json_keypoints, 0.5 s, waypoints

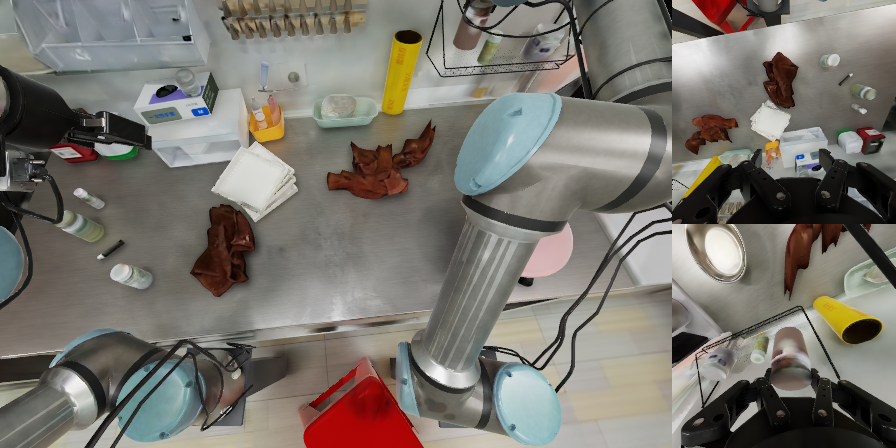R 887 -357 362, 51 -19 -84, 32 95 -1, 62. L 375 357 415, 47 -1 -88, 3 100 0, 88. Camera 77 10 746, 43 1 -90, 1 -100 0
{"right": {"points": [825.4, -334.4, 462.5, 874.0, -395.8, 362.7, 900.3, -318.0, 361.5]}, "left": {"points": [318.4, 358.2, 521.3, 376.8, 410.3, 415.6, 373.2, 302.7, 415.4]}}

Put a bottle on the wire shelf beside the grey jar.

{"right": {"points": [818.6, -334.3, 491.2, 874.5, -377.0, 391.7, 888.0, -337.1, 391.1]}}
